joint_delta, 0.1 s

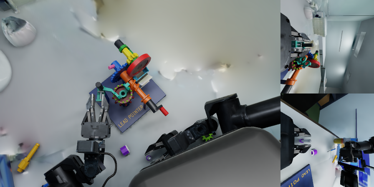R joints -29 -50 97 -105 -17 -7 16, 135 9 66, -14 86 -48, 99 16 0, 32. L joints -23 52 -91 -102 25 -38 52, 363 106 203, 93 -37 3, -38 -93 0, 26. Camera 164 42 907, 23 -9 -97, -36 -93 0

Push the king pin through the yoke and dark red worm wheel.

R502510500507502505496501 L500500500500500500500501
